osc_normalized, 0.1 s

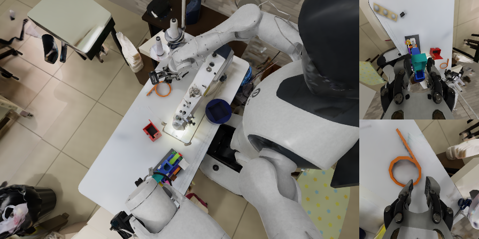R 567 -64 67, 41 21 -88, 75 -63 20, 31. L 291 446 379, 22 13 -97, 94 -30 17, 36. Camera 237 308 1017, 12 -21 -97, -87 -50 0

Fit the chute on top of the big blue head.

[0.000, 0.000, 0.000, 0.000, 0.000, 0.000, 0.47, 0.002, 0.001, -0.012, 0.000, 0.000, 0.000, 1.00]
